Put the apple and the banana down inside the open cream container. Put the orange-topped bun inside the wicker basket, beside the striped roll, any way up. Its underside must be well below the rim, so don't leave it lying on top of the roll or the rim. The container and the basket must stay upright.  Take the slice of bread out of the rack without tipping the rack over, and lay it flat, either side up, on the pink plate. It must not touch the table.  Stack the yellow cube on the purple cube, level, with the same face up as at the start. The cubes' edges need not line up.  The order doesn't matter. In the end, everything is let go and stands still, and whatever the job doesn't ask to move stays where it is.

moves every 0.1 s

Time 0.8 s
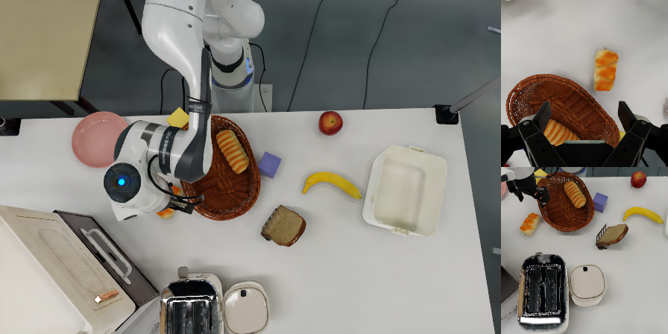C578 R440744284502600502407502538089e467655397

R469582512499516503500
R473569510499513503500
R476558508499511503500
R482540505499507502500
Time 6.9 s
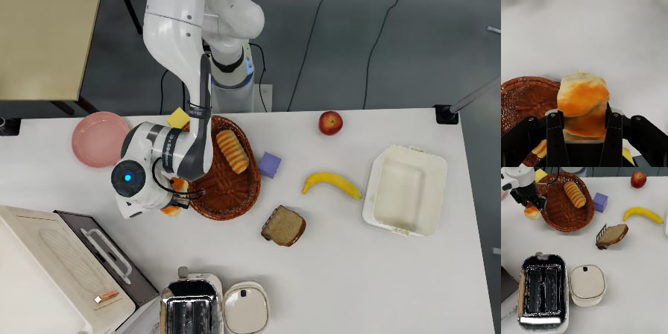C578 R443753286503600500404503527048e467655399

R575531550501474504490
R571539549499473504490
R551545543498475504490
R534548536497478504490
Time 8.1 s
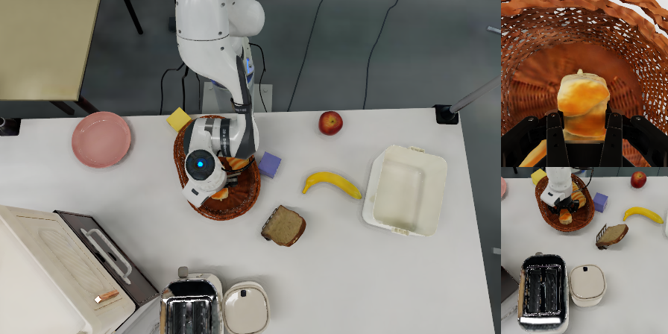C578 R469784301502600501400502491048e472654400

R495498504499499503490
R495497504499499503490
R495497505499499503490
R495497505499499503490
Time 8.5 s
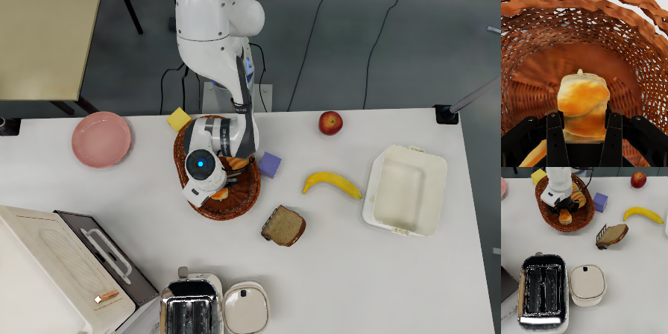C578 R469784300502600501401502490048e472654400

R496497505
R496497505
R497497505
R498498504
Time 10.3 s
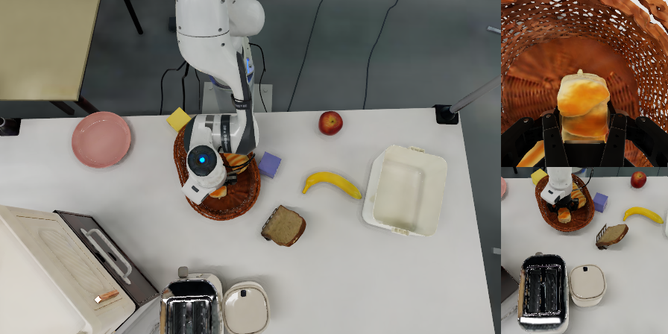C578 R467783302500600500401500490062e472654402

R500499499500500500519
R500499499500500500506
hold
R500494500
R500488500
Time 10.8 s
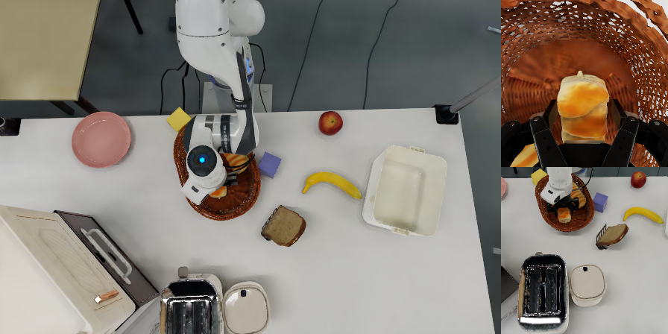C578 R467783301500600499401499490074e472654403

R500473501
R501460503
R496457513501498500500
R491461523501496500500
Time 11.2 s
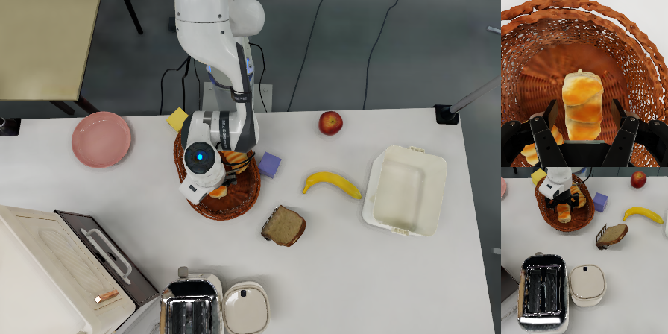C578 R467773301499600498401499490074e472652408

R480471542502489500500
R469480558502483500500
R460484574502475500507
R455485585501470500507
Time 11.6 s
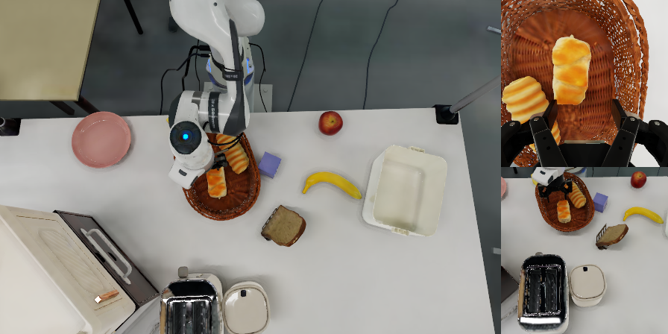C578 R460767311499600500403499478075e471651420

R454484591500467499509
R456483593500466499500
R460486588499468499505
R464490582498469499500
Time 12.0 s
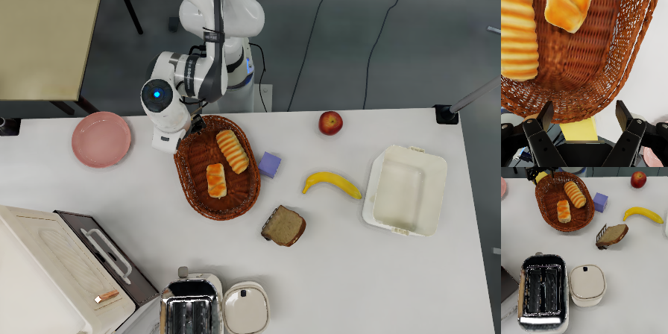C578 R445763334499600501414500449084e470654443

R473500568498471499505
R480509555498473499500
R489514537499480499500
R495516523500485499500
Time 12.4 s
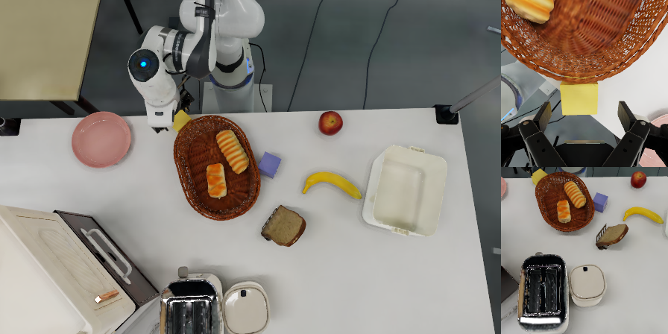C578 R437763351500600500429500429089e471661461

R498512512500491500500
R498507506500494500500
R497504503499496500500
R497502502499497500500
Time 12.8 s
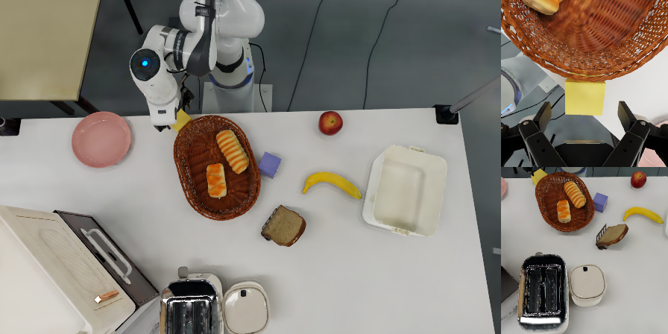C578 R437766353500600501434501425089e471662462

R497502502
R497502502
R497502502
R497501502
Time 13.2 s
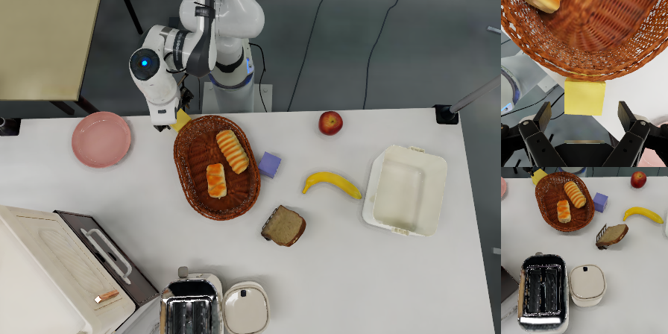C578 R437766354500600500435500424089e471662462

R498500501
hold
hold
hold
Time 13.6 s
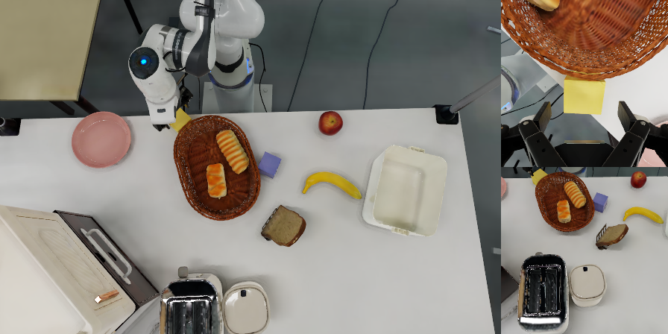C578 R436766354500600500436500424089e472662462

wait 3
R500506500
R500512500
R500523500
R500532500
R499535500
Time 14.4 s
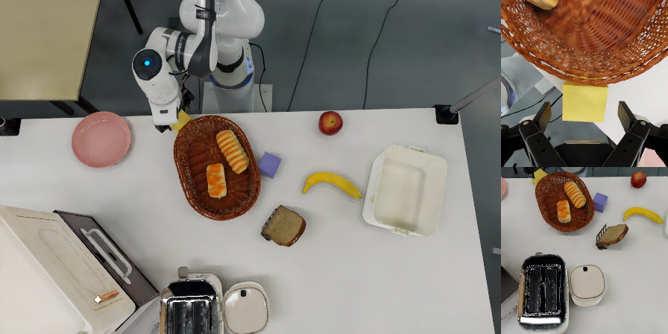C578 R437770354500600498436499423089e471661462

R499536501
R498530500
R497525500
R496516500502501500460
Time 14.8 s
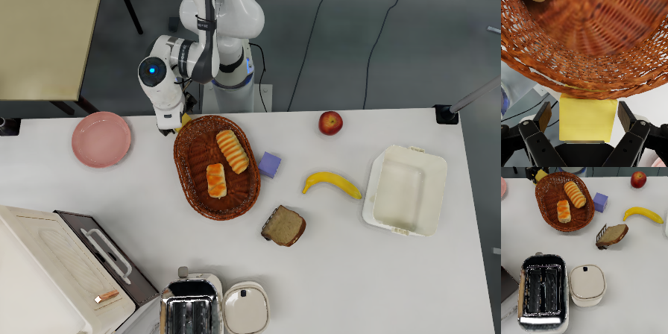C578 R437780354500600498436499423088e470659456

R496509500502501501460
R496505500501501501460
R497503499501501500460
R497502500501501500460
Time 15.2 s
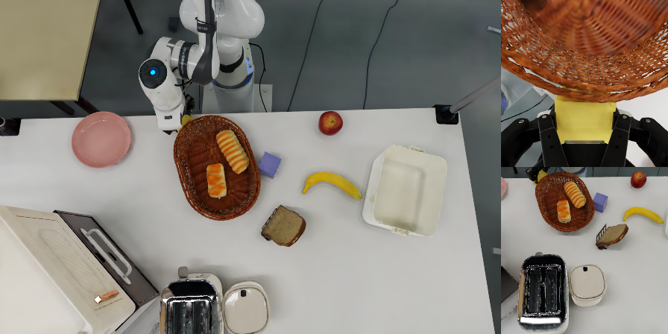C578 R437781354500600499436499423063e470658455

R497502500501501500460
R497502500501501500460
R497502500
R498502500
R498502500
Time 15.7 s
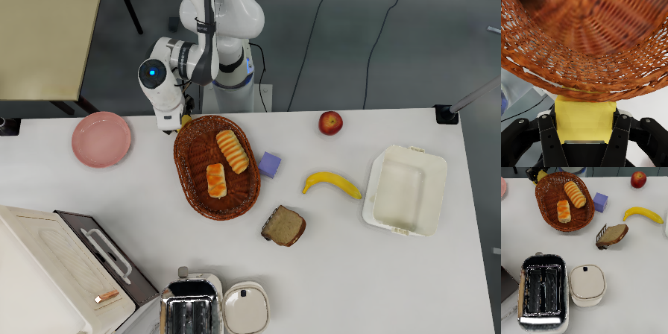C578 R437781354500600499436499423063e470658455

R498502500
R498502500
R499502500
R499502500
R499502500
R499502500
R499502500
R499502500
R499502500
R499496500
R499490500
R499471500
R500452501
R502428501
R506411500500502500490
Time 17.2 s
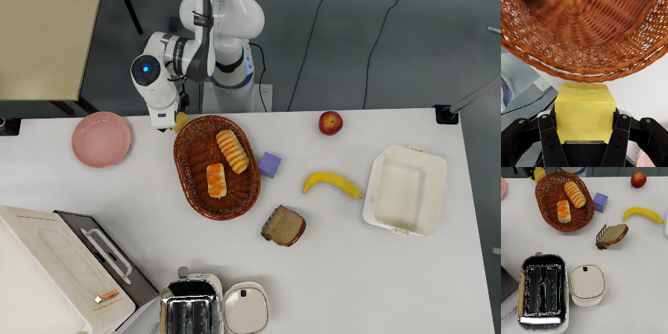C578 R434770354498600501436499423063e471660459

R520411495499506499490
R533418491499509498490
R556439480499512497490
R574457472500515497490
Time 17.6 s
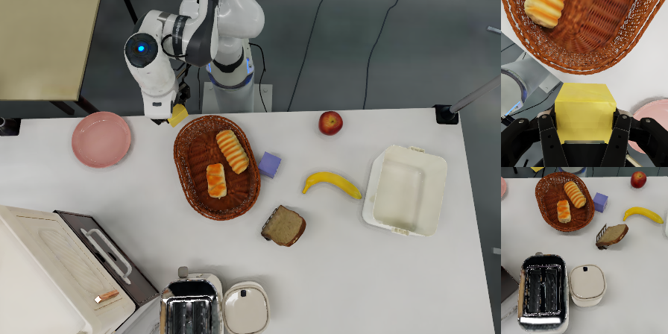C578 R438750351498600498430497429063e474664466

R588478465502515497490
R594491462503515498490
R595501460503516497490
R594507457503516497490
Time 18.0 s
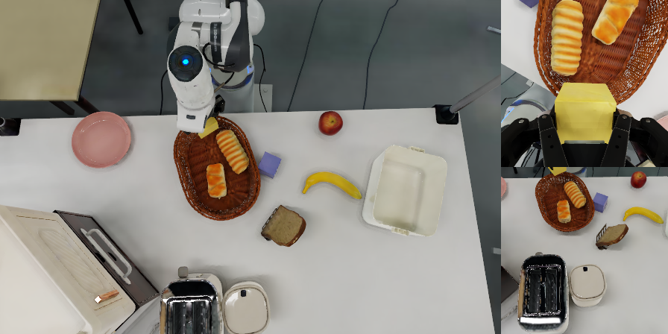C578 R465746339498600498418497442063e474660459

R594509455502516497490
R594510454502516497490
R594512455502514497490
R593514456503513497490
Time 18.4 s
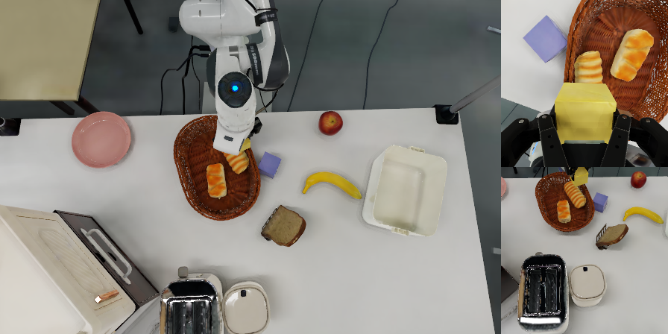C578 R489750326497600497411496455063e475655444

R583520463503512497490
R574524468503511497490
R554526479503509497490
R538525489503506497490
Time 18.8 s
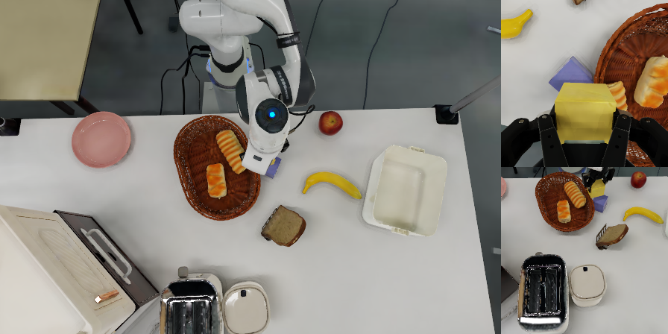C578 R505758317498600498407497464063e478652429

R525519496502504497490
R518514500501502498490
R516511502
R515511504
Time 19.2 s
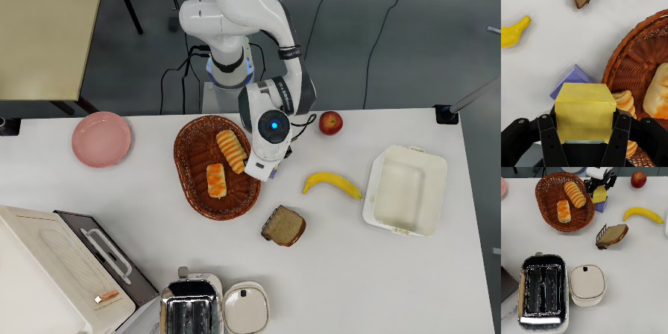C578 R507764315499600499406499466063e478651423

R514511506
R513511507
R513511507
R513511507
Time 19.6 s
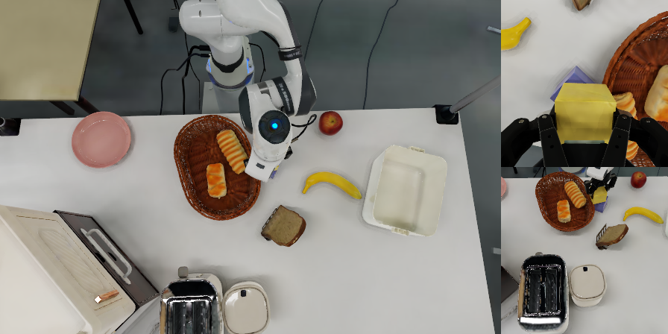C578 R507764315499600499406498467063e478651422

R512511508
R512511508
R512510508
R512510508
R511510508
R511510508
R512504509
R513498509
R514493509
R514489509
